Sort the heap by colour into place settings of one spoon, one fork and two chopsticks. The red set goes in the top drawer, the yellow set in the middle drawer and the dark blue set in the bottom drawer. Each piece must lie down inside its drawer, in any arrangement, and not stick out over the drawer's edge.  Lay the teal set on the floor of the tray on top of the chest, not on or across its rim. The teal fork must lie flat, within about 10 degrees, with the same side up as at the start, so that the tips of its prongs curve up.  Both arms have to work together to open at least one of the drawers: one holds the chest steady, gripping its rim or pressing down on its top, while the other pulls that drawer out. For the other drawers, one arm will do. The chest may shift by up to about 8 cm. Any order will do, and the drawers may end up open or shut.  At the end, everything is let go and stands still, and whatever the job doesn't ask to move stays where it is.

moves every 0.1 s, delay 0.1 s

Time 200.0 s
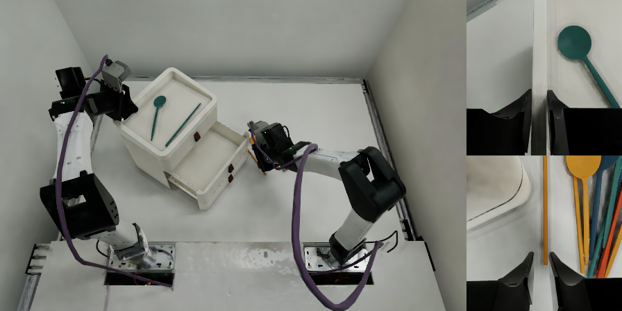C560 R526733374467580550585503552015 L428681396550551570581502441015

R504508495496500496500
R504508496496501496500
R504507496497500497500
R503505497498500498500
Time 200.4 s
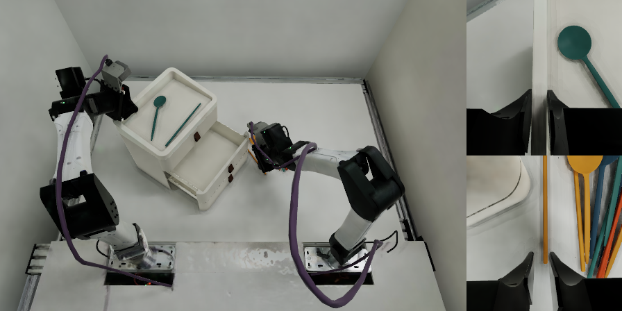C560 R527734373468582548586503552015 L428681396550551570581502441015

R502502498
hold
hold
hold
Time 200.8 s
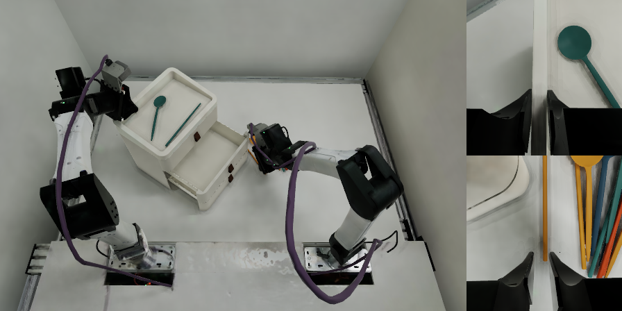C560 R528735372469583546586503552015 L428681396550551570581502441015

R503507501498500499500
R505512500497500497500
R505514500496500497500
R504512499497500497500
R503508499498500498500
R502508498498499498500
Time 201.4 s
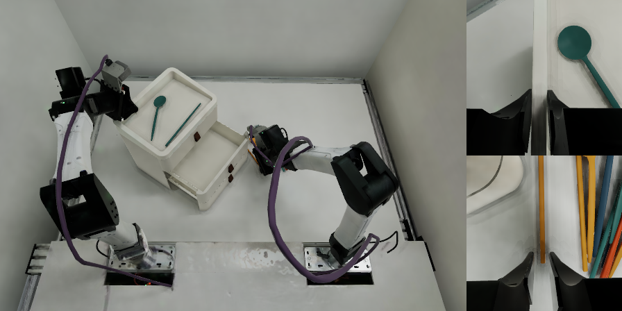C560 R529739372472586543586503551015 L428681396550551570581502441015

R502510497498499498500
R502510497497499498500
R503511495497499498500
R504512494497499497500
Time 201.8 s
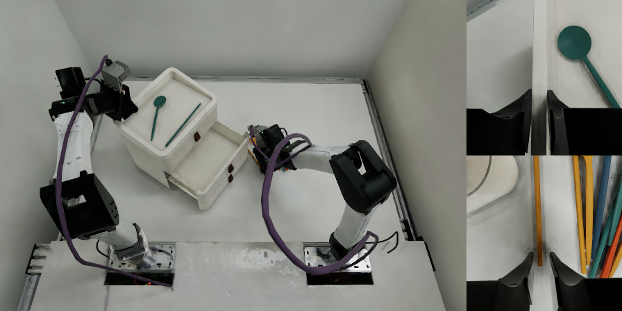C560 R529740373473586543587503550015 L428681395550551570581502441015

R503511493497498497500
R503511493497498497500
R503509493497498497500
R503509492497498497500
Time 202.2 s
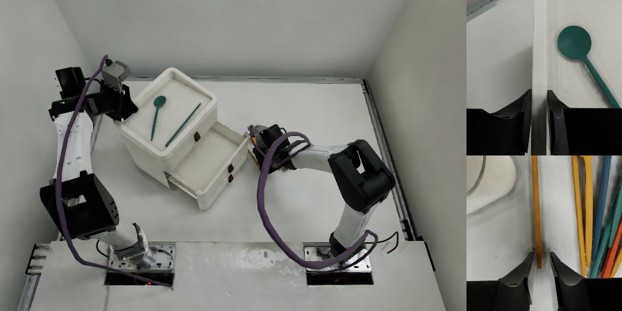C560 R529741373473586543587503549015 L428681395550551570581502441015

R503509492497498497500
R504509492497498497500
R504509492497498497500
R504509492497498497500
R504508491496498497500
R505508491496499497500
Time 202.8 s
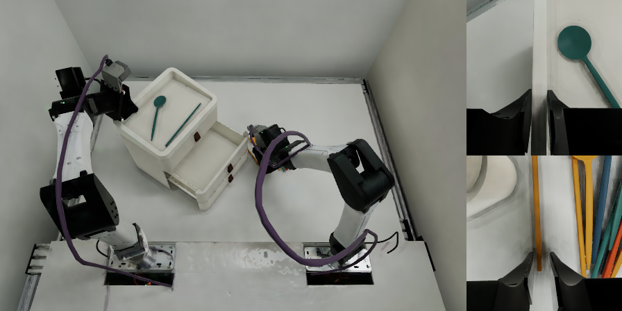C560 R529741374473586544587503550015 L428681395550551570581502441015

R505508490496499497500
R505507491496499497500
R504506492497499498500
R504506492497499498500
R504506492497499498500
R504506492497499498500
R504506492497499498500
R504506492497499498500
R504506492497499498500
R504506492497499498500
R504506492497499498500
R504506492497499498500
R504507492497499498500
R504508492497499498500
R504508492497499498500
R504508492497499498500
R504508492497499498485
R504508491497499498485
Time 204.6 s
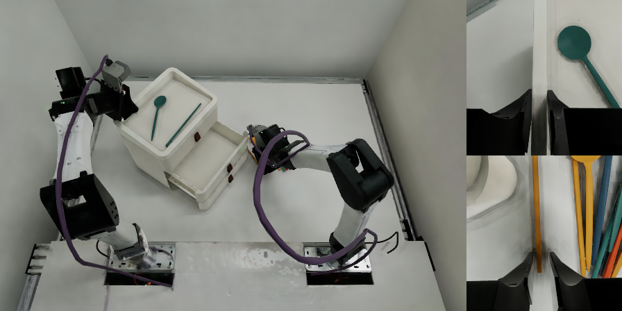C560 R529741374472586544587502550011 L428681395551551570580502441016

R504508491497499498492
R505508491496499498500
R505508491496499498500
R504508491497499498500
R504500492
R503493494499499499496
R503481494499500499496
R503468494498501499496
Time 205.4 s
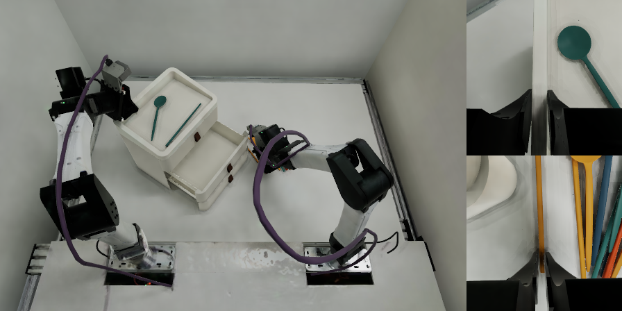C560 R529741374473586544587502550004 L428681395551551570580502441016

R504459497499507499496
R502450503501513501496
R499446511504520504496
R496441519508526506496
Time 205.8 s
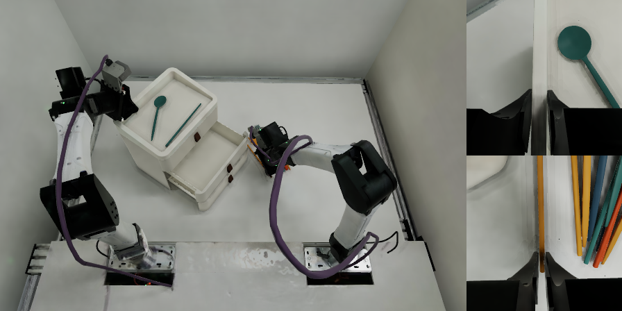C560 R533738369482592535588499548004 L428681395551551570580502441016

R495438527511530508496
R495437531514533508496
R495436532515534508496
R496436531515534508496
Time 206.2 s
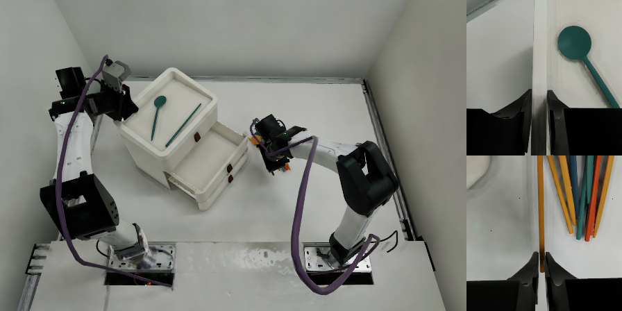C560 R534731370493593535596496529004 L428681395551551570580502441016

R497437530515534508496
R498439529514534508496
R499446526514531507496
R499452525513528507496
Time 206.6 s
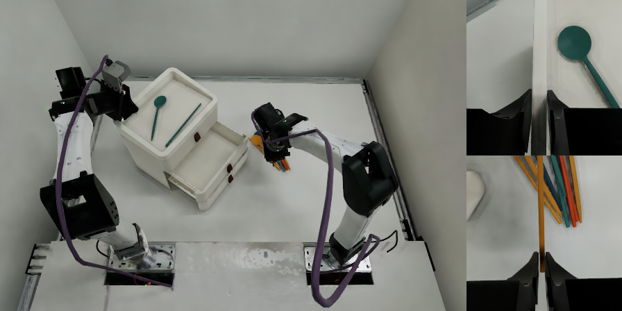C560 R534720374503592538600494505004 L428681395551551570580502441016

R498465522512521506496
R497473520512516506496
R495476520512511506496
R493476522513509507496
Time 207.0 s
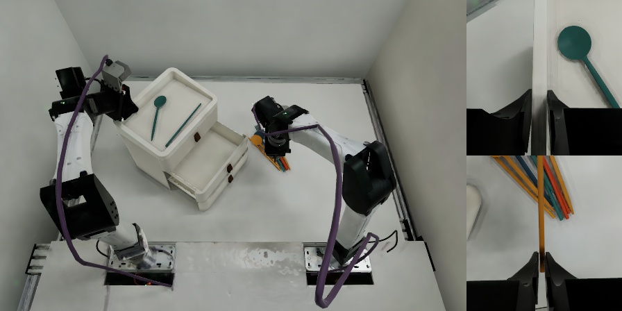C560 R536715375511592537599492491004 L428681395551551570580502441016

R491475524514508508496
R490475525515508508496
R490476524514506508496
R491480520512504507496
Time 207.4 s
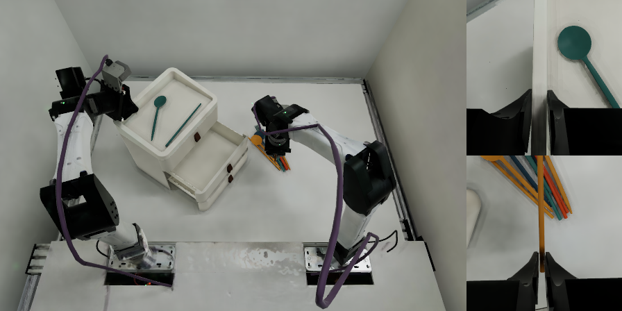C560 R536714376512591539599493486004 L428681395551551570580502441016

R493483515509502506496
R496487510507501505496
R498491506504501503496
R500496502
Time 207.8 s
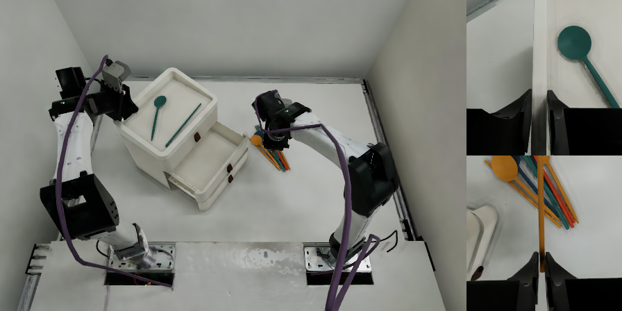C560 R533710380508588547599500483004 L428681395551551570580502441016

hold
R501504498
R501504498
R501503498
R501503498
R501503498
R501503498
R501503498
R501503498
R489494493498502501496
R477484488498505502496
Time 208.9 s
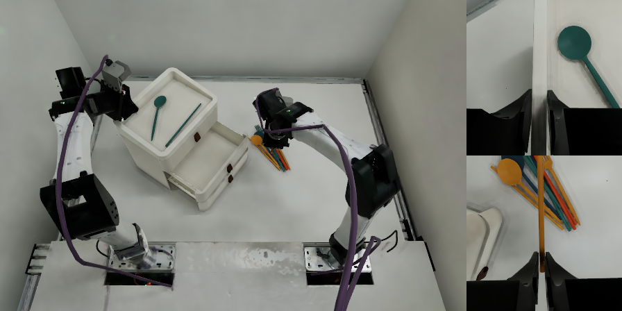C560 R533708381508587548598501482004 L428681395551551570580502441016

R460472482498509505496
R449467475498512506496
R452476471497513506496
R462486471496515504496
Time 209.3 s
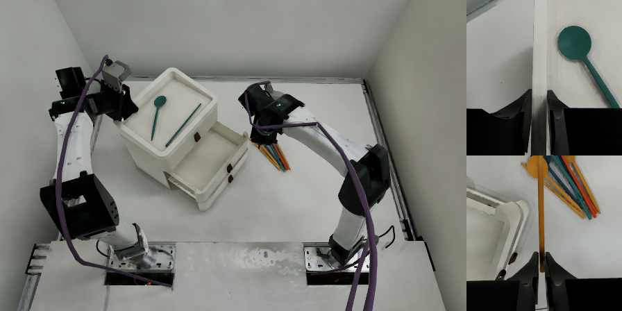C560 R519697378503587550597510478004 L428681395551551570580502441016

R470494473495515503496
R483500481495513501496
R479502482497512502496
R476503480498512503496
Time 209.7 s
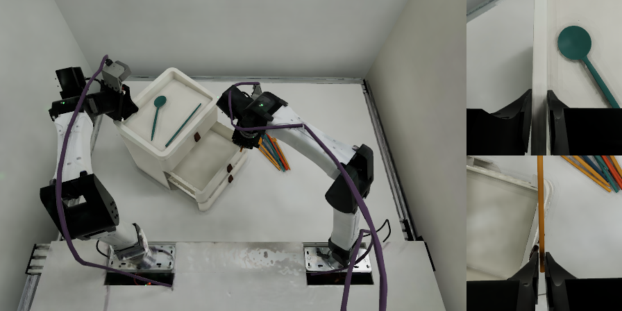C560 R508692372502588548593515468004 L428681395551551570580502441016

R466501478499513505496
R473503482499510504496
R473505483499510505496
R473507484499512505496
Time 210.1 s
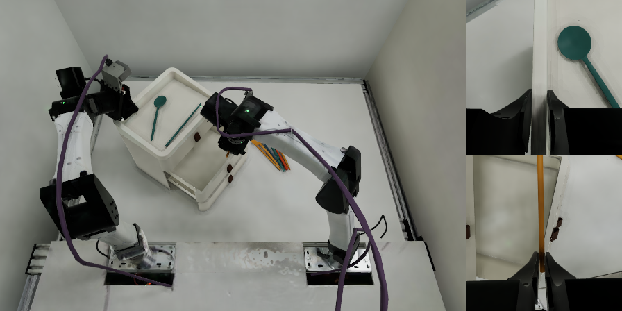C560 R498691366500588547589522460004 L428681395551551570580502441016

R465506482500513507496
R471506484500509505496
R471510482499509505496
R472511485500511505496
